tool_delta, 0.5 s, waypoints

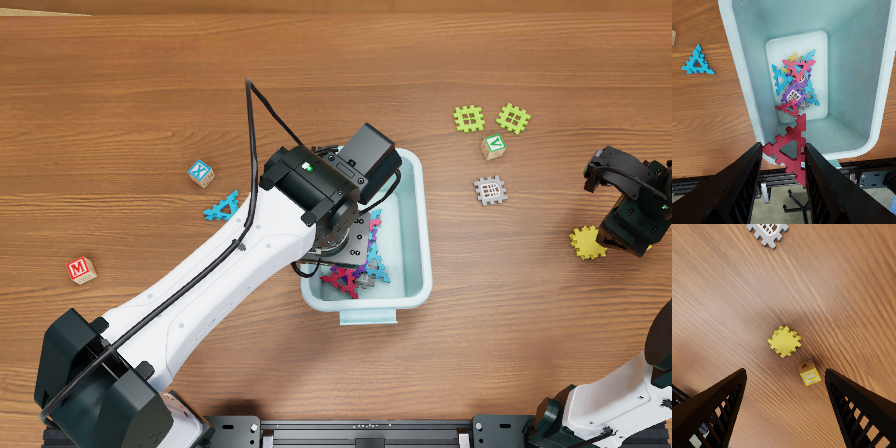R 407 790 293, -10 99 7, 63 1 78, 77. L -15 721 229, 3 99 11, 99 -2 -12, 41. Camera 896, -1 94 34, 100 1 0

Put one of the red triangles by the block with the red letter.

R500500500500500500501 L486306516478499564494
